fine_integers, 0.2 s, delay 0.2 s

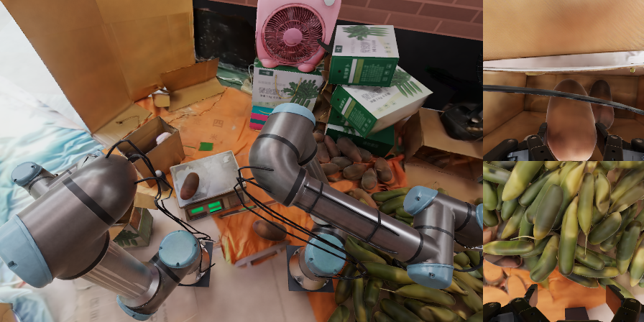R 22 -509 386, 0 0 -100, -100 9 0, 84. L 164 637 243, 2 -13 -99, -16 98 -13, 61. Camera -195 43 1211, 54 0 -84, 4 -100 2
2161,-50911,38576,-21225,23145,-64,8450,16435,63722,24268,-2570,31176,-2043,6093

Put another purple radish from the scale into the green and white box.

2164,-50911,38563,-21215,23137,-51,8476,16336,63596,18409,-2570,31187,-2038,2020
